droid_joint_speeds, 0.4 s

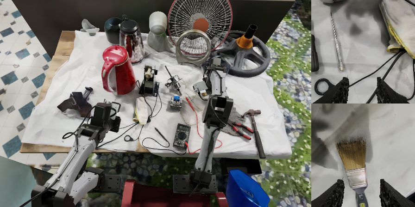R joints -12 143 128 -63 8 -116, 517 -362 32, 17 -17 -97, 96 23 13, 40. L joints -14 60 42 -35 0 1, 277 161 131, 59 -15 -79, -26 -97 -1, 32. Camera -101 -21 968, 49 -2 -87, 0 -100 2

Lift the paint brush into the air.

[0.00, -0.01, -0.02, 0.02, 0.00, -0.01, 0.58, 0.00, 0.00, 0.00, 0.00, 0.00, 0.00, 0.65]
